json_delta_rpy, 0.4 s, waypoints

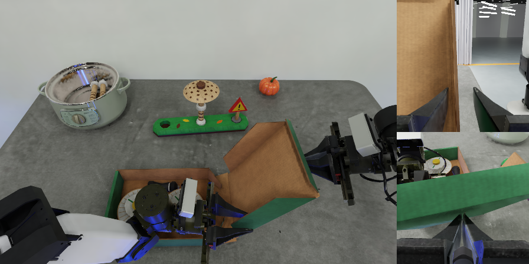R 314 -228 224, 20 84 -50, 97 -24 -1, 0. L 226 -130 145, -10 -99 6, -99 10 2, 25. Camera 73 -34 605, 65 0 -76, 0 -100 0

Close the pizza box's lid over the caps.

{"right": {"position": {"x": 0.3, "y": -0.1, "z": 0.2}, "rotation": {"roll": 0.0, "pitch": -0.1, "yaw": 0.0}}, "left": {"position": {"x": 17.3, "y": 73.6, "z": 1.8}, "rotation": {"roll": 3.1, "pitch": 1.0, "yaw": 3.5}}}
